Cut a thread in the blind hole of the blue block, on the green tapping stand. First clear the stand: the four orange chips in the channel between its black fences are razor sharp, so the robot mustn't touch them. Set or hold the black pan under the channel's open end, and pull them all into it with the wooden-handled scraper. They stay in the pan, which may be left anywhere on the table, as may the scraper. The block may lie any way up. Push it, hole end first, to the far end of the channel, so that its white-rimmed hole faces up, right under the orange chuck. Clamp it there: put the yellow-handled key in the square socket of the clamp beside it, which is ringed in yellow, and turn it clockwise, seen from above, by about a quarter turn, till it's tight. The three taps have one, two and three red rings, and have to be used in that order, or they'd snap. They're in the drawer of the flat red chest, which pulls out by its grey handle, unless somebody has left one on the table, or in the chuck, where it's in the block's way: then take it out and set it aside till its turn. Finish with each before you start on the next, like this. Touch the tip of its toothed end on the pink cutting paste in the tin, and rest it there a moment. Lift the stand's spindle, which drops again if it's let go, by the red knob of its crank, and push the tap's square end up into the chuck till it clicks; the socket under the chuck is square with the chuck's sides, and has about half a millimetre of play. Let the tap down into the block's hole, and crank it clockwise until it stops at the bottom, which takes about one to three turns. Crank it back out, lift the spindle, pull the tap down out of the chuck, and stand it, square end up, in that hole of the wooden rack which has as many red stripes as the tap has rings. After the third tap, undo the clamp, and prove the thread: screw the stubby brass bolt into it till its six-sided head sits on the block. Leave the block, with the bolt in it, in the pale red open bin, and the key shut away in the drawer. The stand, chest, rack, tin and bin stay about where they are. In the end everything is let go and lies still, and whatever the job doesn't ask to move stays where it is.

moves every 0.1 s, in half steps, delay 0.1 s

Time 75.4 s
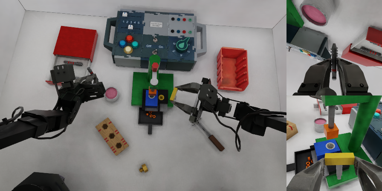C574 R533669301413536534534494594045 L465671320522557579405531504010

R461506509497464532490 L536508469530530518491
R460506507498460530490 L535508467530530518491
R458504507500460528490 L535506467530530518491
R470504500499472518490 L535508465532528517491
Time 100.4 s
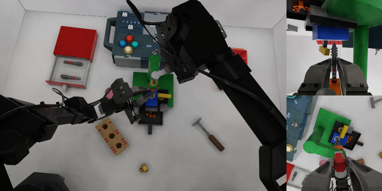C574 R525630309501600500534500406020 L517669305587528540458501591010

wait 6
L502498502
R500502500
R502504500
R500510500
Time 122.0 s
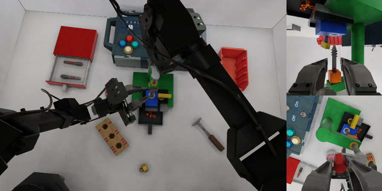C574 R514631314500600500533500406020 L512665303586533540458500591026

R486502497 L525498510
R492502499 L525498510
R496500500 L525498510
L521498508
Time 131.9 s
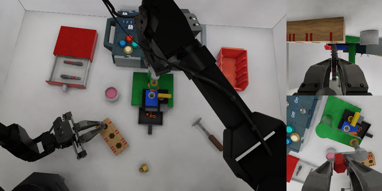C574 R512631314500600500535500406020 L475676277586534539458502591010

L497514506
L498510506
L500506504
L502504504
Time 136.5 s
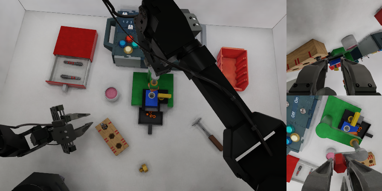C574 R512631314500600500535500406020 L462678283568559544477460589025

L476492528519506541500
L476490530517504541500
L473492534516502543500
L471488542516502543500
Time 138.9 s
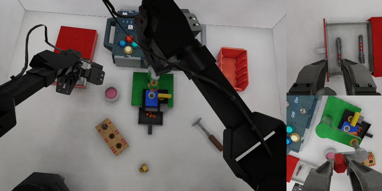C574 R512631314500600500535500406020 L440682322469594513519492598025

L496498524492492503500
L494498525492492503500
L492498523494492500500
L492494519498494500500
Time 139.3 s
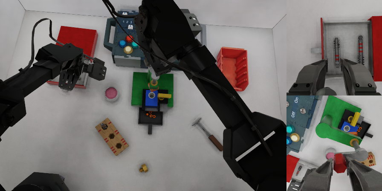C574 R512631314500600500535500406020 L440684325467594506516500599025

L493490515
L495490512
L495488512
L495488512
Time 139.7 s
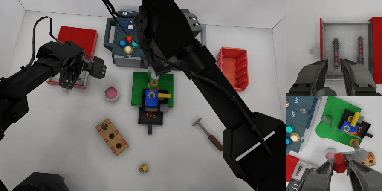C574 R512631314500600500535500406020 L439684325466594505515500599025

L493488513
L497490508
L497492506
L500494504
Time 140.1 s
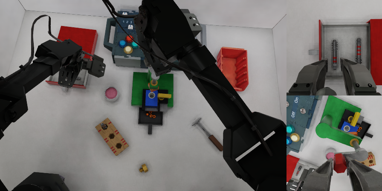C574 R512631314500600500535500406020 L439684326467594505514500599025

L500496502
L500496504
L500496502
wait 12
L496516500
L490526501
L488536499
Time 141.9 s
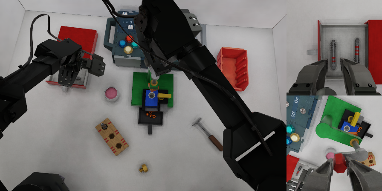C574 R512631314500600500535500406020 L439683327467594506514498599025

L489536493
L491536491
L493536489
L493538487
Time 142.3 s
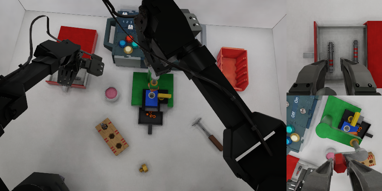C574 R512631314500600500535500406020 L438686328467594508515497599025

L493538489
L491538487494500502500
L491538487
L493534487
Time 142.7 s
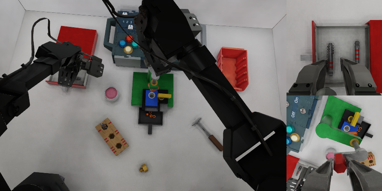C574 R512631314500600500535500406020 L437688329467594508515497599025

L495528486
L495524486
L497522486
L497520486
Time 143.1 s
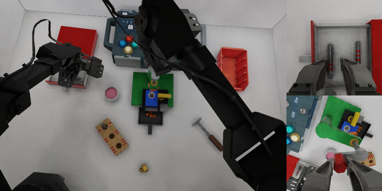C574 R512631314500600500535500406020 L436690329467594508515497599025

L497520486
L495516488
L500510494
L500506496
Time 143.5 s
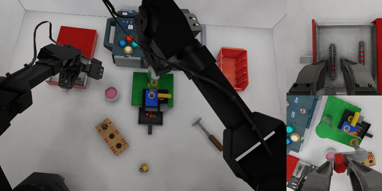C574 R512631314500600500535500406020 L436692327467594506515499599025

L500504496
hold
hold
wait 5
L500500500500500500475
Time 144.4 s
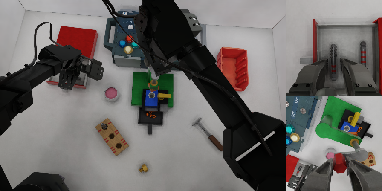C574 R512631314500600500535500406020 L436692327466594506515500599025

L500500502500500500475
L500500502500500500486
L500500500500500500491
L500498500500500500491
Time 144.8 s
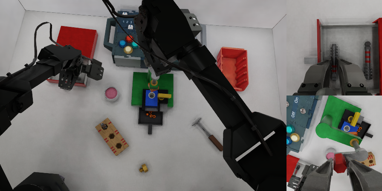C574 R512631314500600500535500406020 L436692327466594506515500599010

L500500500500500500491
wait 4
L506470498504500498491
L510438495508498497491
L520432496523502492491
L532436501539504487491
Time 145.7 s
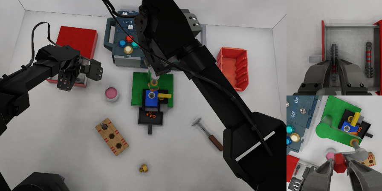C574 R512631314500600500535500406020 L436689325467594506513498599010

L542450501545508480491
L548456498544510478491
L548456496542508474491
L548458496540508471491
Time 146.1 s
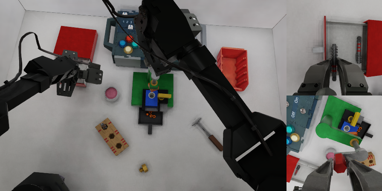C574 R512631314500600500535500406020 L441682323477593528513474596010

L548460494535508467491
L548460494533506465491
L546464492529504462491
L542464493527504460491
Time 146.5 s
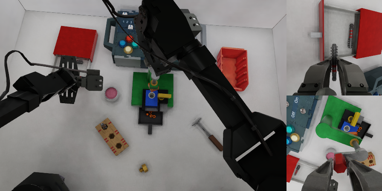C574 R512631314500600500535500406020 L449677321499588548507452587010

L538466493525500458491
L538468493523500458491
L539474491518500456491
L541474491516502455491
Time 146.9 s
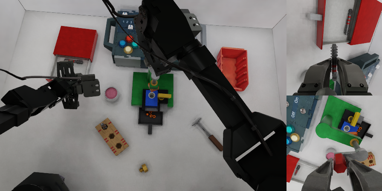C574 R512631314500600500535500406020 L455673318519579558493442581010

L541478489510504455491
L541480489504504454491
L541486487498504454491
L539492485494506454491
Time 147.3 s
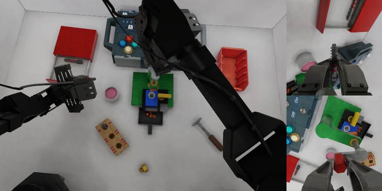C574 R512631314500600500535500406020 L461670317537570561479443579010

L539500483492506454491
L537502483490506457491
L537504483486506457491
L537502483486506455491
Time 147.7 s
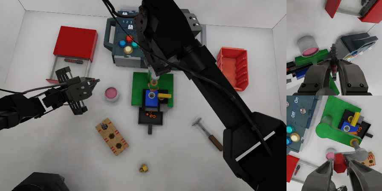C574 R512631314500600500535500406020 L467670314556561556467454582010

L535502485484506455491
L535500489484506457491
L534498493484508457491
L534498493484510457491
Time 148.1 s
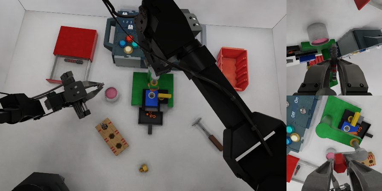C574 R512631314500600500535500406020 L472671310572550548460473588010

L530500496484510457491
L528500496483510459491
L524508496487510467491
L518514499492508475491
